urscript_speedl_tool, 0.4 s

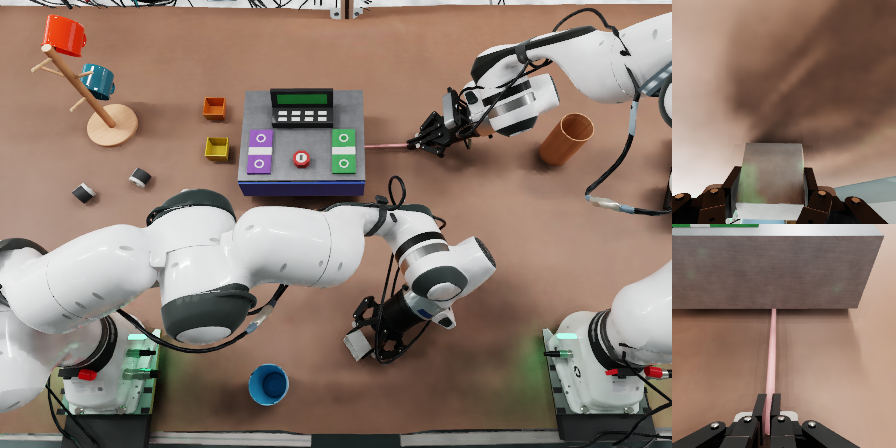R 192 1011 610, -77 64 0, -1 -1 100, 7. L 41 1002 97, -64 65 -41, 54 0 -84, 53. Camera 1033, -1 93 36, 100 1 0

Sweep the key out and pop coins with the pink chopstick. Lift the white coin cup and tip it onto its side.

speedl(in_tool([0.018, 0.001, 0.021, 0.01, -0.01, 0.00]), a=5) # right
rq_move(255) # right
speedl(in_tool([0.000, 0.000, 0.000, 0.00, 0.00, 0.00]), a=5) # left
rq_move(219) # left
